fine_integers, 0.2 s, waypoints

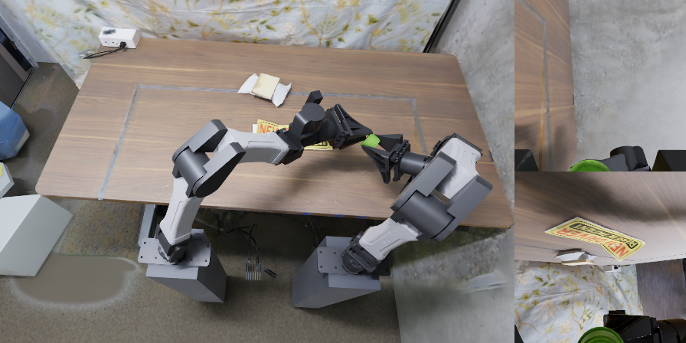R 287 -276 176, 52 71 -47, -79 61 6, 44. L 299 -259 187, 41 -91 -11, -8 -16 98, 29. Camera -177 20 850, 47 1 -88, 5 -100 1
28720,-27595,17619,-9008,19200,6134,4426,29928,-25880,18722,16828,2442,4183,2947

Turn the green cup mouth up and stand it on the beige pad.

28694,-27629,17554,-8978,19233,5981,0,30614,-25258,20239,16323,2245,4266,3115
